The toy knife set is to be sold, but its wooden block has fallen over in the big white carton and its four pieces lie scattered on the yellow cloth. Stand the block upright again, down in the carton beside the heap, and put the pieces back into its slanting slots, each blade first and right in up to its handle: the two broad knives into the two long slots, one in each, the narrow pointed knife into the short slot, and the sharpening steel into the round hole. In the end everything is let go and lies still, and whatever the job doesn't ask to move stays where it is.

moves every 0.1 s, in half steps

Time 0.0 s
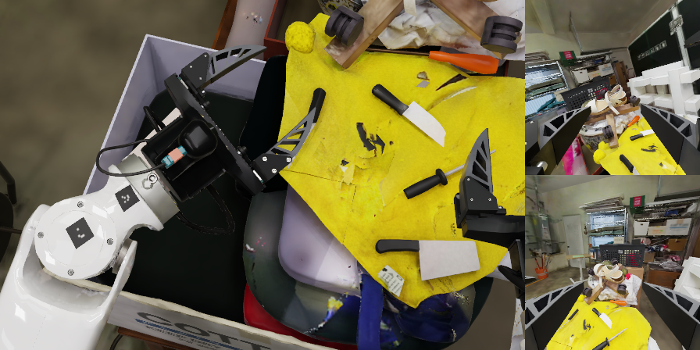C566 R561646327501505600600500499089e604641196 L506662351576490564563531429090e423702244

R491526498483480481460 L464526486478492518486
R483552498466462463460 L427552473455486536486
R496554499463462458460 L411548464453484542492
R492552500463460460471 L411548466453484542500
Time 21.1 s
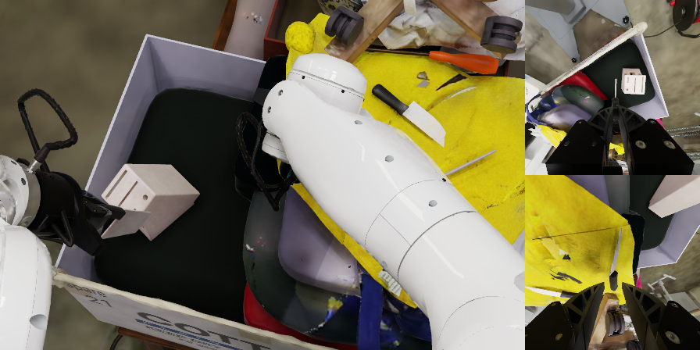C566 R516705366506587549406488533028e545623266 L451707331535590527429506570012e457587270

hold
hold
hold
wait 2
R499504502500492482500 L478506528
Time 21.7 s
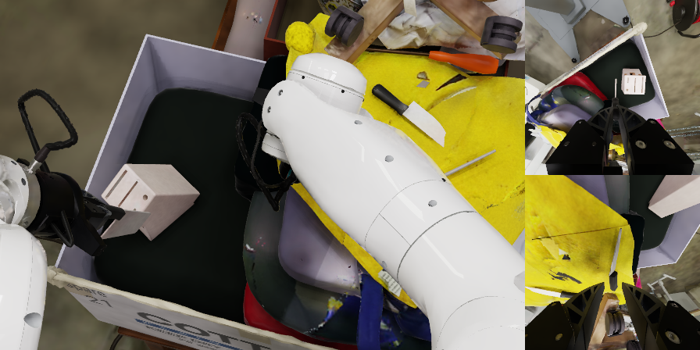C566 R516705366508587549406490532028e543624266 L450707332535590527429506571012e456588271

R497510505499482463500 L456512556
R491514504498478459500 L442520568
R497514505498480459500 L442522566496498501490
R499512506500480459500 L456526554
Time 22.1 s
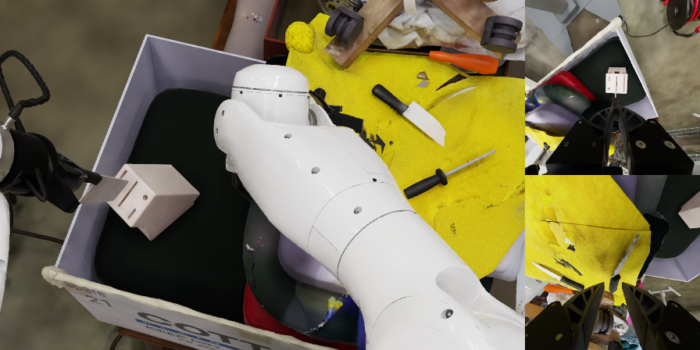C566 R515708367525583550403519517028e533626268 L441710345534590527429506570012e448594279

R496512507500480459500 L470528544
R500514508500488473500 L486524520
R502514510499494488500 L495516505e487508507
R509514512 L500508500e490502502
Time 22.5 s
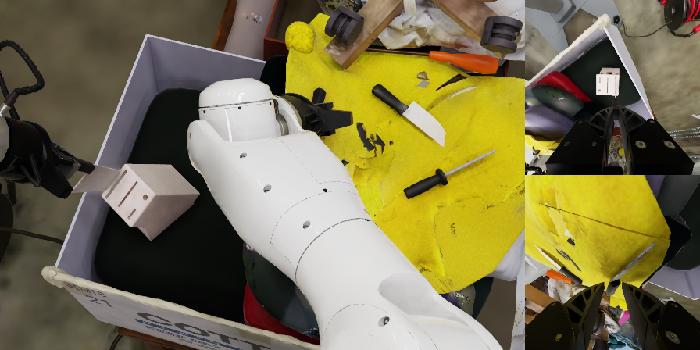C566 R515711369534578552407534509028e526631268 L438713350534590526429506570012e445599282

R507516513 L502504501
R506510507502500500472
R502502501502502500472
R502498500500500498483e509510502
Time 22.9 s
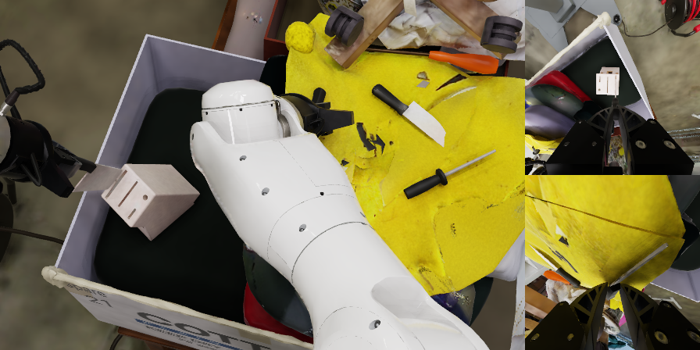C566 R516712370535577553407535509017e525634268 L438713350534590526429506570012e444599283

R502498500500500500483e511510502
R502502500499502502483
hold
R498492500
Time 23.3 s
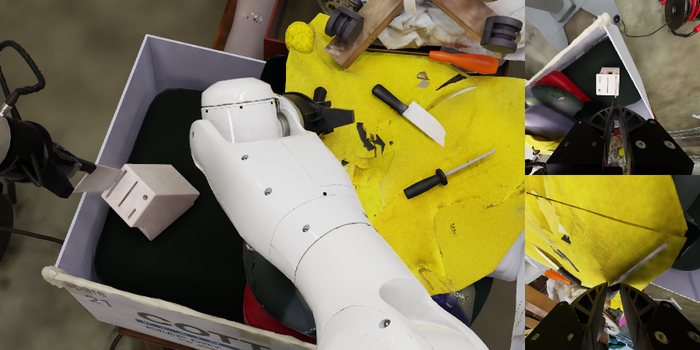C566 R516712370535578552407535509017e526634268 L438714350534590526429507570012e444599283

R500488500
R502472501
R502464500
R502462501
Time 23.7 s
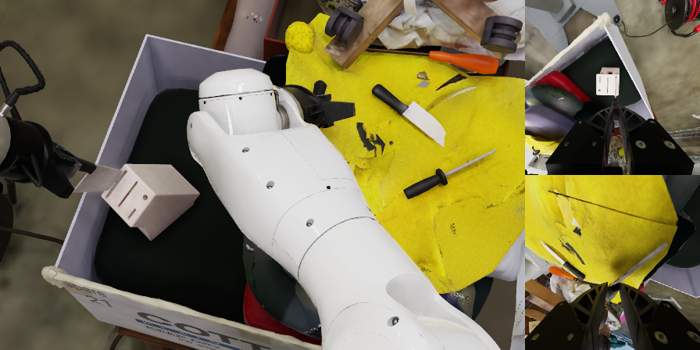C566 R516707370535578552407535509017e527631268 L438714350534590526429507570012e444599283

R502466500
R502480500e515496501
R500492502e513504501
hold
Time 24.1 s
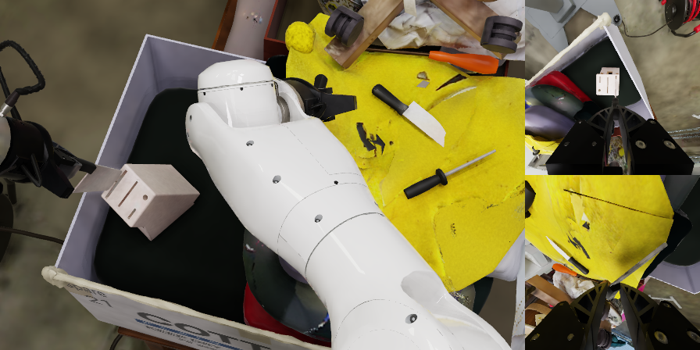C566 R516704370535578552407535509017e528630268 L438714350534590526429507570012e444599283

hold
hold
hold
hold
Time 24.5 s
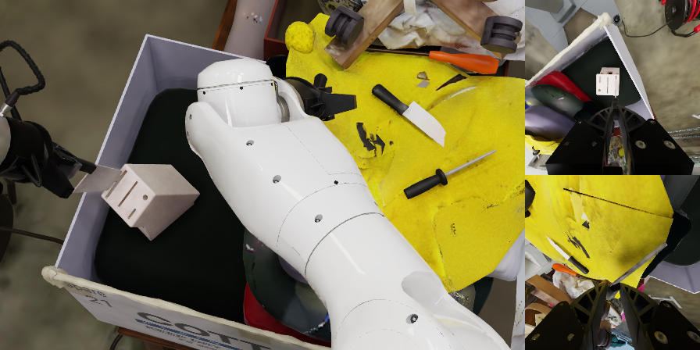C566 R516703370535578552407535509017e528630268 L438714350534590526429507570012e444599283

hold
L502504501
L505506505
L508508506
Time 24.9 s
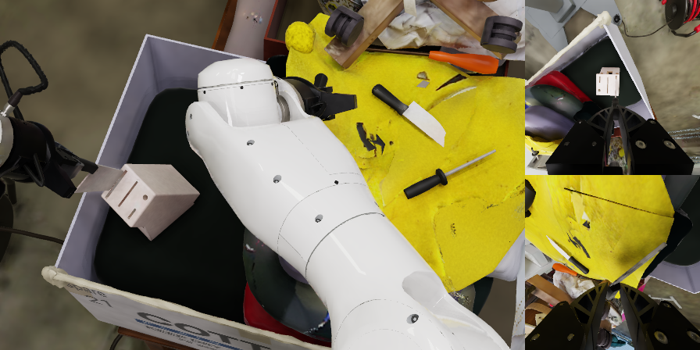C566 R516703370535578552407535509017e528630268 L439714350534590526429507570012e444600283

L508508506
L505508505
L505508505
L505510505
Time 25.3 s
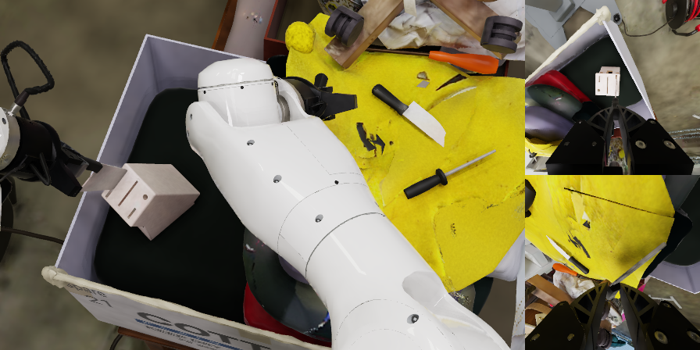C566 R516703370535578552407535509017e528630268 L440716351534590526429507570011e444601284

L505512505
L505510503
L502504501
hold
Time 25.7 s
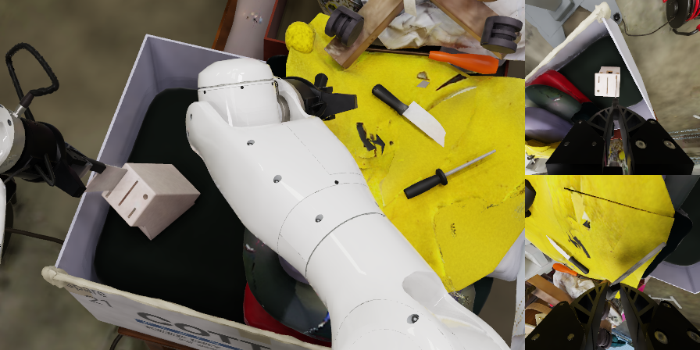C566 R516703370535578552407535509017e528630268 L440718352534590526429507570011e444602284

hold
hold
L500510502505500497490
L502518501510500491490
L503530497508500490490
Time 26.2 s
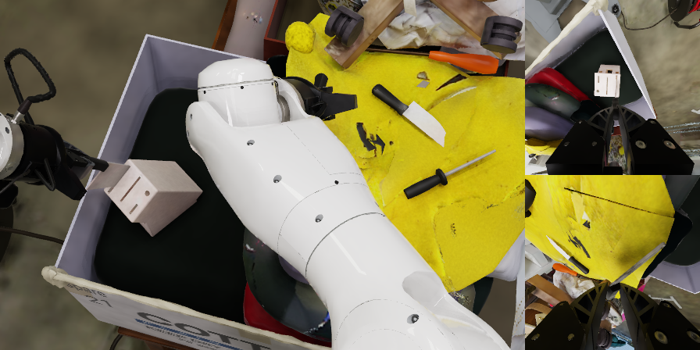C566 R516703370535578552407535509017e528630268 L441720353537588531429506571011e443604285

L504536499508500492490
L510540506505500495490
L513542509
L515538513
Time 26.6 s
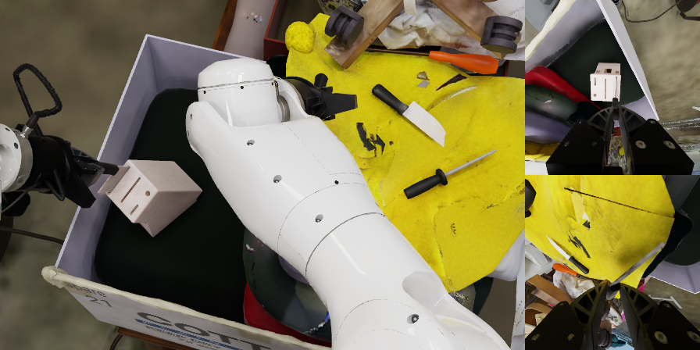C566 R516703370535578552407535509017e529630268 L443727355540585533430506571011e441610288

L515536511
L511528510
Re511506502 L508520506
R477492483505472505490e566458494 L502510501
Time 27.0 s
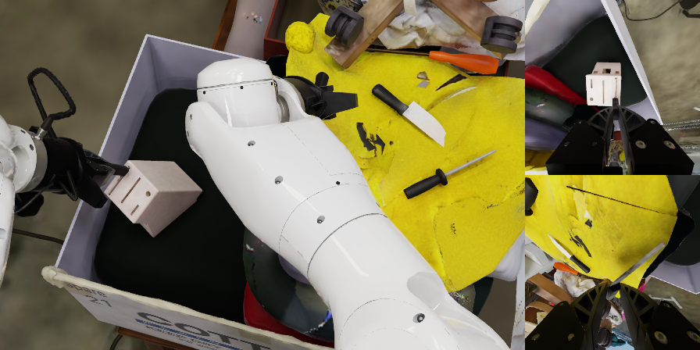C566 R515703370532577554406535506017e531629268 L445732356540585533430506571011e441614290

R452486464511446512490
R449476453512434507490 L500500500498500500514
R451480450510436508490 L500500500500500500507
R447480453510436508490
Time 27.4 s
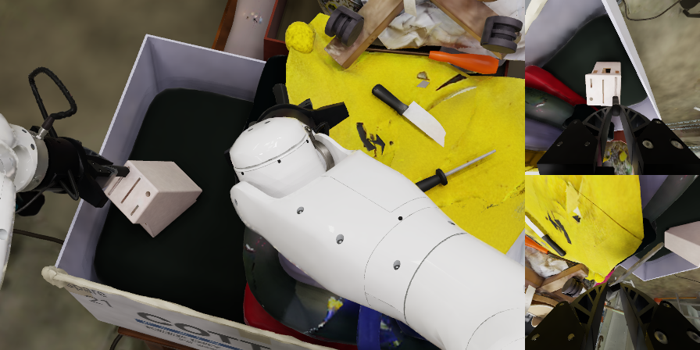C566 R504699362498573568411529466017e550616263 L445732357540585533430506571019e441614290

R450478455512436507490
R450482455513438509490 L495488495
R450488457513438509490 L487476491
R450494457512436507490 L478452485
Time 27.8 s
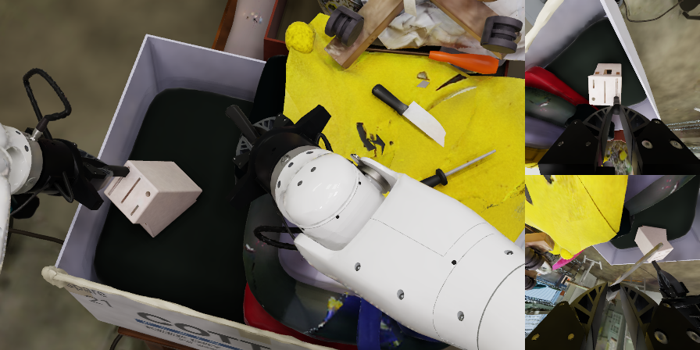C566 R492696353460565565434528430017e560612259 L444729354540585532430506571018e440611289

R450496457512438507490 L470438480
R451502459513438509490 L496412474497504480509
R453508460513438509490 L525392467492508461509e425438473
R454510462512440507490 L531388468492508452505e411448472
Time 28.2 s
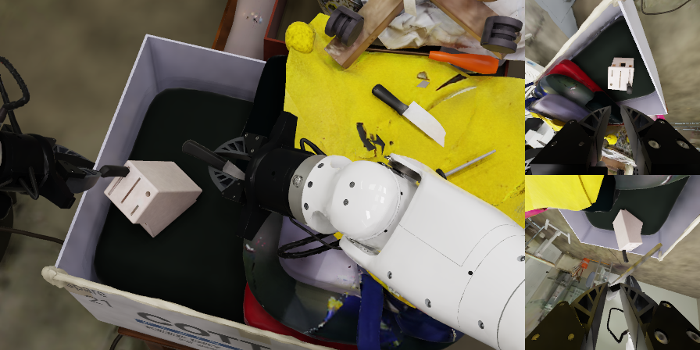C566 R481696343429556543471532410017e561617259 L445712347557578526436522573026e432601285

R450508463514438507490 L537388466493508448500
R447510461515438509490 L536414460491510447500
R448510463513438509490 L537434456490510443500
R467506481507466504490 L538456452489510439500
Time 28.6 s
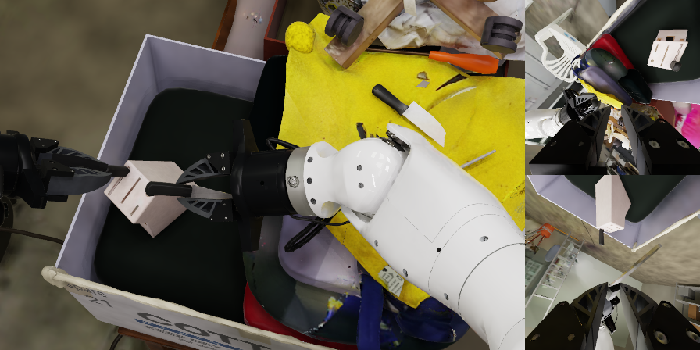C566 R472699334414549513509539408017e556627264 L454695338585550515457550575026e416600282

R488500503504494501490 L541472449489512437500
R497496503 L522492472491506465500e434548500
R497496503 L503504495498500492500e463516493
R496496501 L499494504
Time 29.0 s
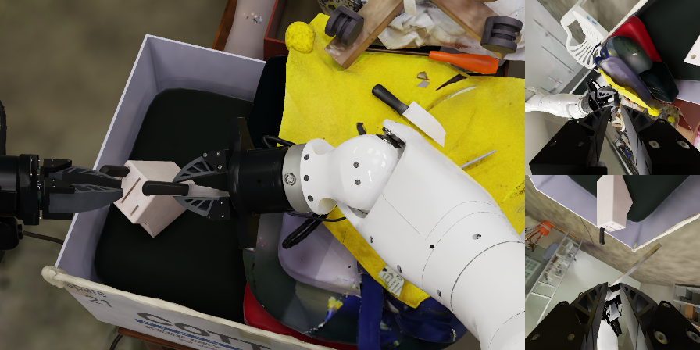C566 R471699335414549512510540409017e555628264 L458693332594531510472561574026e405608282

R496498499 L500496502
hold
hold
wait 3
L518508506500498500500
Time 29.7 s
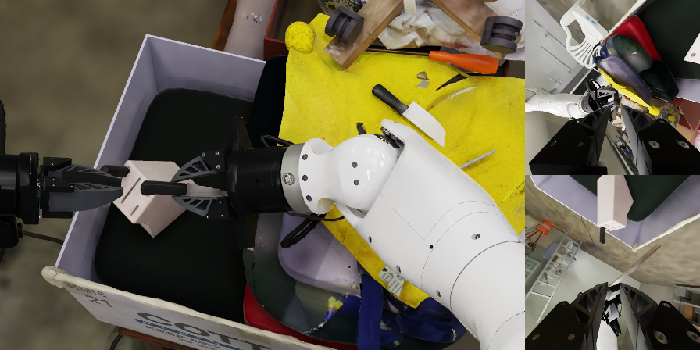C566 R471698335414549512510540409017e555629264 L458693333594531510472561574026e405608282

L535516510500496502500
L538518505
L533514502e494508501
L529514501e490510500
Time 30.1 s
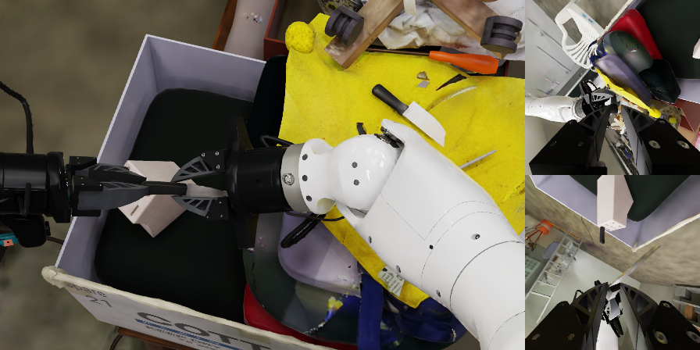C566 R471698335414549512510540409017e555629264 L465696335594532512470560574026e407609283

L527508502
L516508498500500500474
L506504499500500500474
L500502500498500500487
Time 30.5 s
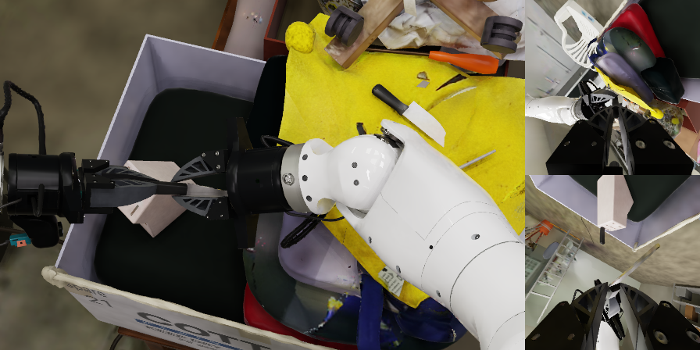C566 R471699335414549512510540409017e555629264 L468696335594532512471560575011e406609283

L500504500498500500490
L500504500500500500490e491502496
L500504500500498500490e491502496
hold
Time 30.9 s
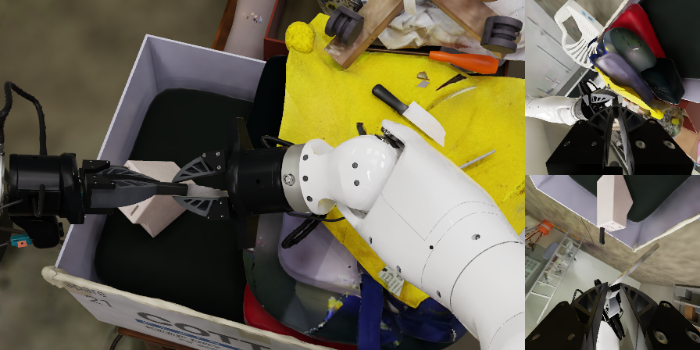C566 R471699335414549512510540409017e555629264 L468697335594532512471560574011e406610283

hold
hold
hold
R500498500500500502517
R500498500500500502517
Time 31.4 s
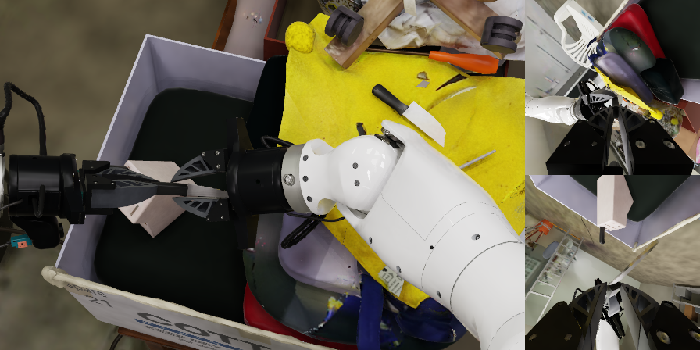C566 R470698335413548512510540409025e555629264 L468697335594532512470560574011e406610283

R500498500500500500513
R502504501
R522492499
R540482496
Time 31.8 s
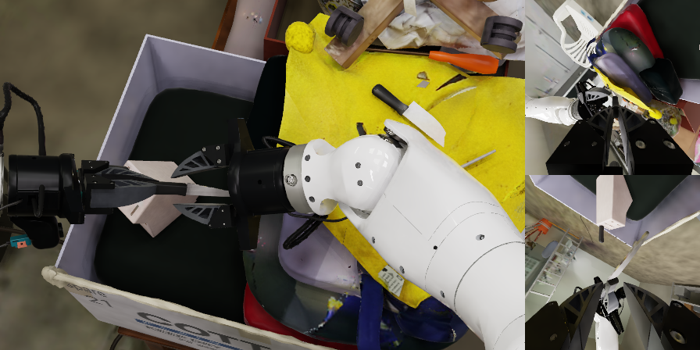C566 R472697334413549512510540409032e556627264 L468697335594532512470560574011e406609283

R561468497
R568464494
R598480505503500477494 L477504475510492524490
R621502516503500454494 L455508451518482549490e512384441
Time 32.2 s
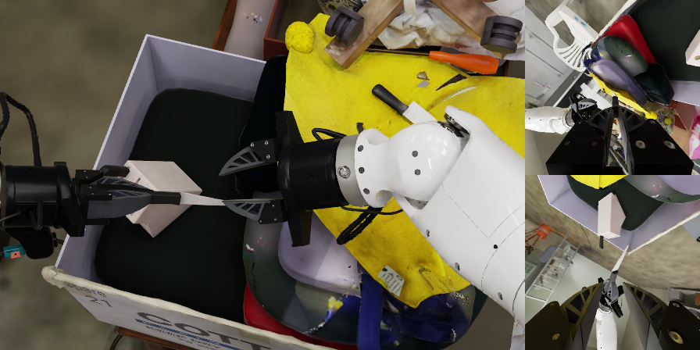C566 R489693333419558511516539409029e562620260 L464700331588543518459552575011e408603280

R629504524506500447500 L449494443522478556490e537366425
R632506525506498447500 L451488444524480556490
R629512524505498445500 L448496439523480558490
R626516525505498445500 L446498439523480558490
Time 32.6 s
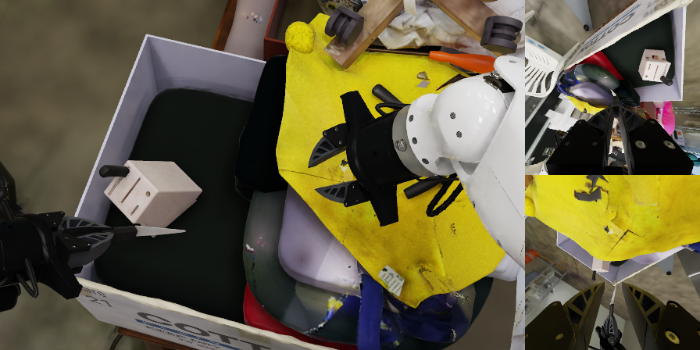C566 R516695337448584512531532411027e561612258 L453700320559570540432516571011e421581267

R625524521504498448500 L454506445519482553490
R627530520504500448500 L460512456516484550490
R624534519504498448500 L481528482510490533490
R624534519504498448500 L501540504506496517490
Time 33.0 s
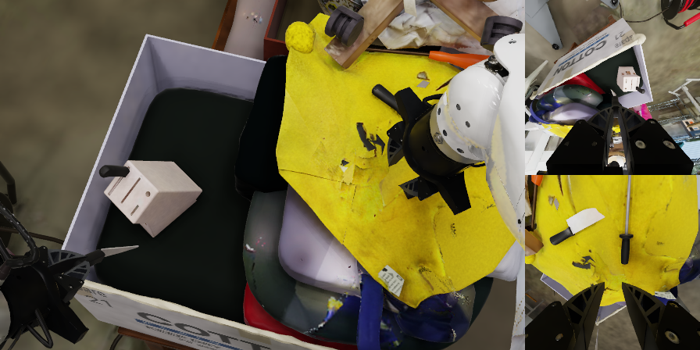C566 R542702341483597514543520412027e556610259 L447704314532578553424488564011e439576262

R593540516503500460500 L512554522502498508490
R559548512502500475500 L520560532
R529530507501498487500 L513538521e492528535
R511510503 L505514503e488508511
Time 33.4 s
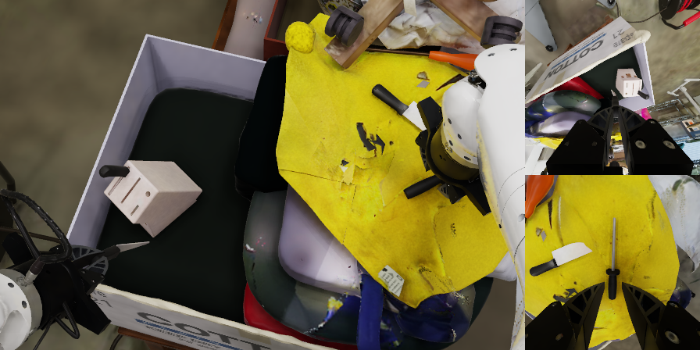C566 R552709343498599515546514412027e553614262 L450713318530579554424486564011e441583270

R503498503
hold
hold
R504500501
hold
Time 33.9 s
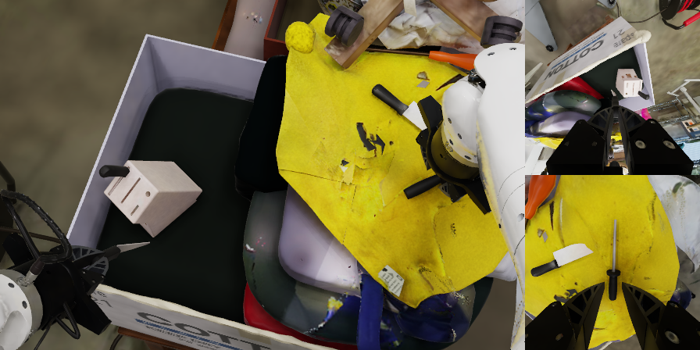C566 R552709343498599515547514413027e552613262 L450713318530579554424486563011e440583271

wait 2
R500512500504504493500 L483506525
R500522500507508486500 L469512549500504500490
R495524495502504491500 L461516559
R498520499 L460518557498502500490
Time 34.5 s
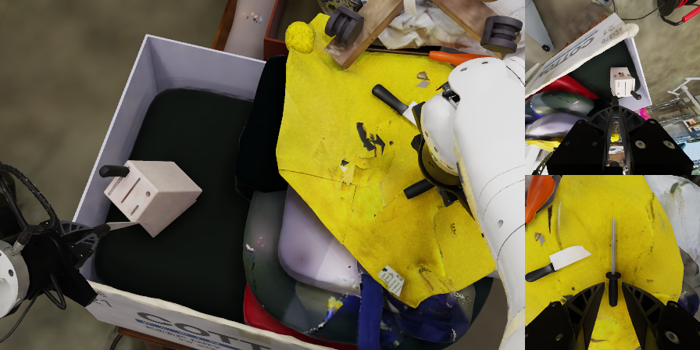C566 R552712344505598518544514411027e551613262 L444715328532579553425486565011e437586274

R502518501 L472520544
R500518502 L478520536
R499510502500500500473 L492518516
R500504502500500500472 L497512505
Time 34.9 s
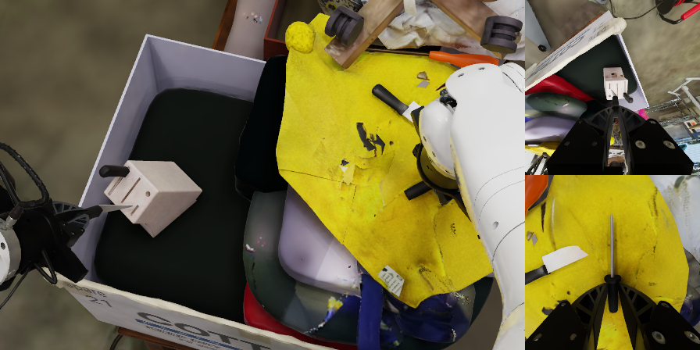C566 R553715344505598518544514411015e550614263 L441718334532579553426487565011e434590278

R500502502500500500486 L500508500
R500502500500500500486 L500506502
R500502498500500500486 L500504500
hold
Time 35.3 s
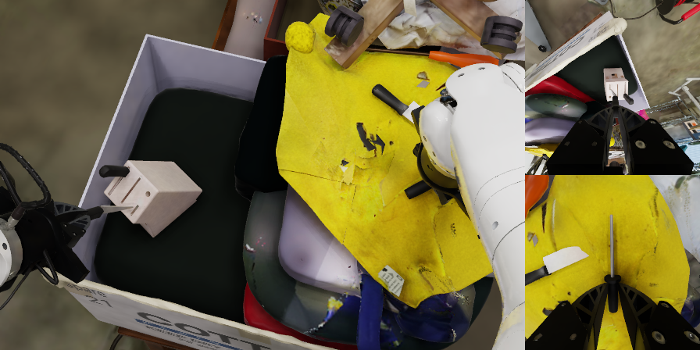C566 R553715344505598518544514411015e550614263 L441718334532579552426487566011e435591278

R500494500
R500486500
R500474500
R498466500
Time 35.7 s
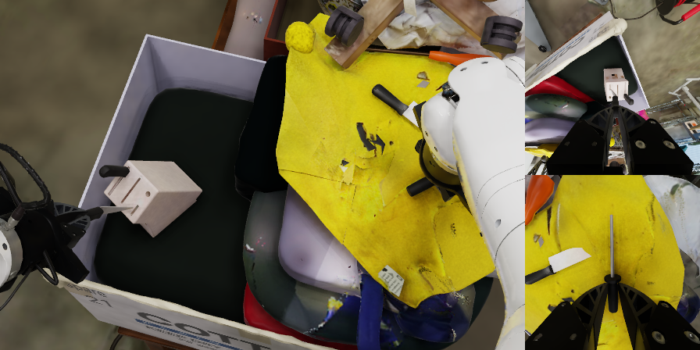C566 R553711344506598518544514411015e550613262 L441719334532579552426487565011e435591278

R498464500
R498466499
R498480499
R498494499
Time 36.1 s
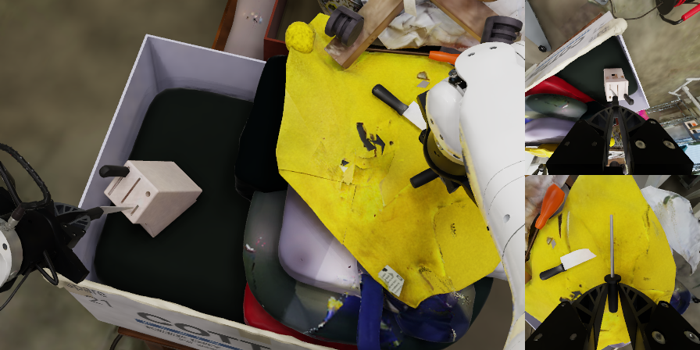C566 R553706344506598518544514411015e550610261 L441719334532579552426487565011e435591278

hold
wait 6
L504504501
L507506502
L508508506
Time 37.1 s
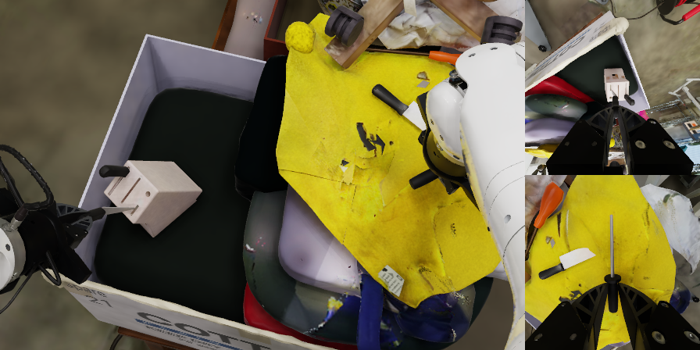C566 R553706344505598518544514411015e550610261 L442719334532579552425487565011e435592279

L506508507
L506508507
L508510508
L505506505
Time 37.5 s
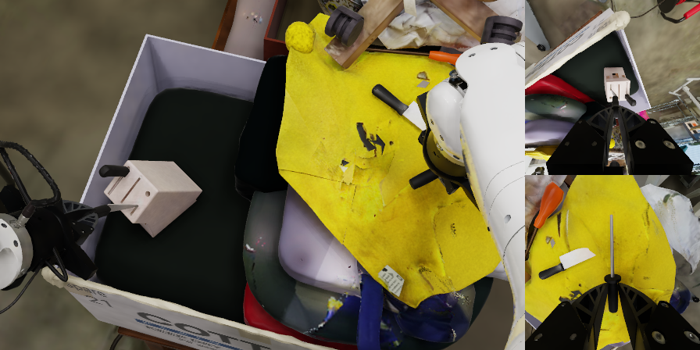C566 R553706344505598518544514411015e550610261 L443721336532579552425487565011e435593280

L505506503
L505508505
L505506505
L502502501
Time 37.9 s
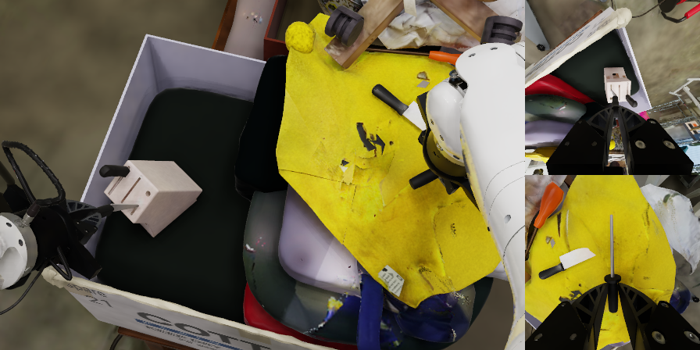C566 R553706344505598518544514411015e550610261 L444722336532579552425487565011e435594281

hold
hold
L503508503
L503516505
L511532512
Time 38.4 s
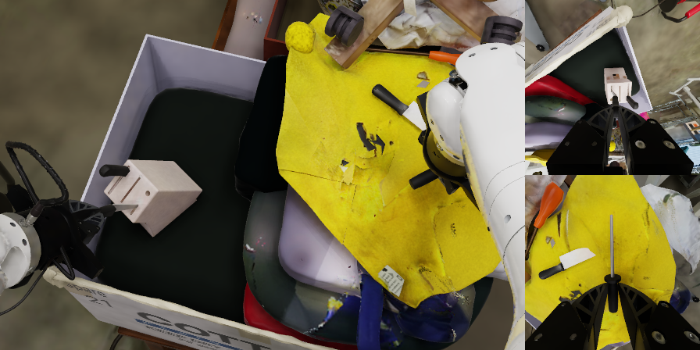C566 R553706344505598518544514411015e550610261 L445724337532579553426487565011e436596282

L519544518
L523552519
L523554517
L517542512
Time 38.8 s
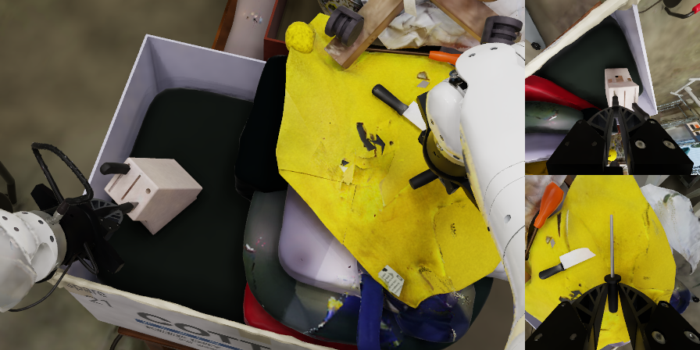C566 R553706344505598518544514411015e550610261 L449733341532579553425487565011e437604286

L512530505
L507514502
L502504500
L500500500500500500514
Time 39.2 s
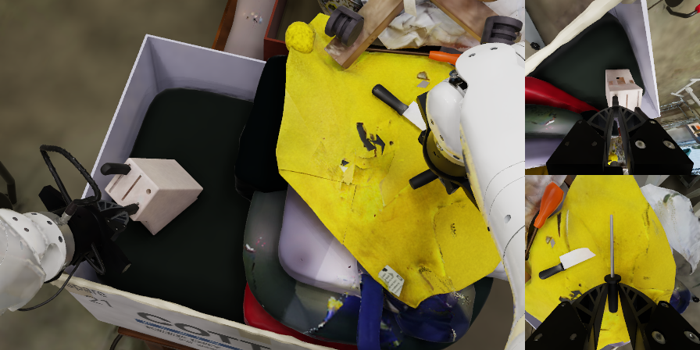C566 R553706344505598518544514411015e550609261 L450736342532579553425487565012e438607288

L500502500500500500509
R448482498498502517490 L500502500500500500505
R396464495495506536490 L502500500
R378454497496508542490 L496488493
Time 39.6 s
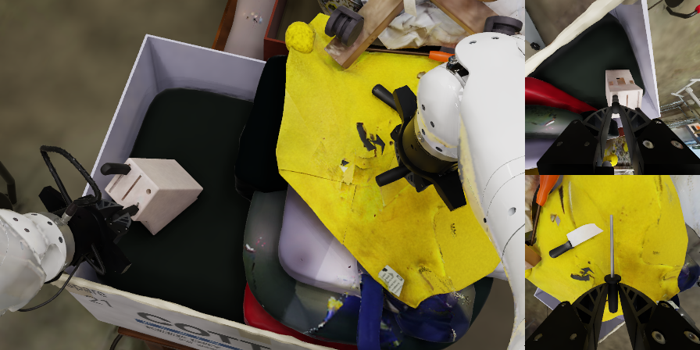C566 R538702343489598516538519410015e551609260 L450736342532579553425487565020e437606287

R382456498496508542490 L492478485
R379456495496508542490 L481458474
R379458495496508542490 L477444464
R381458492494506541490 L502416481490492492510
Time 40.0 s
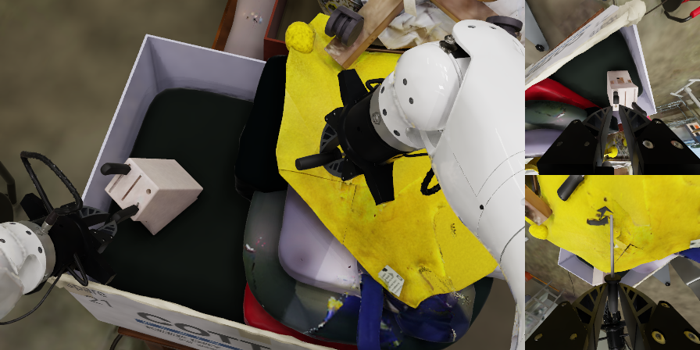C566 R513692342459590514526526407015e552608260 L447728335532580550425489565021e436598283

R381458492494506541490 L528394497480484486510
R383468492494508543490 L545374516483482481506
R387476493494508543490 L547376513483482481500e461420423
R411514491493508545490 L546384511481480480500e462436429
